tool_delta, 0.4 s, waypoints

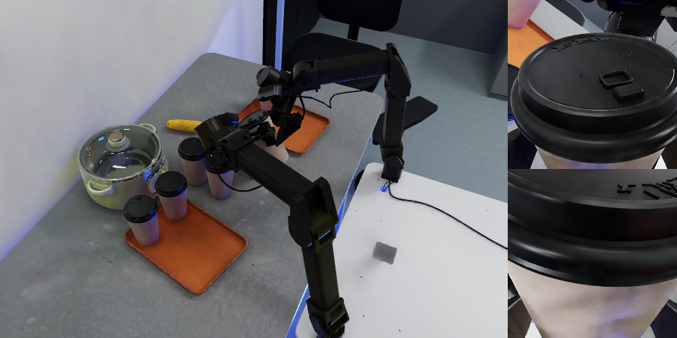R 41 861 931, -34 36 -87, -66 58 49, 71. L 18 830 933, 50 34 79, 78 -58 -24, 78. Camera 1111, 0 72 70, 100 0 0

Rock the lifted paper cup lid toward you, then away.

R500504500493503479460 L499502501508502520459
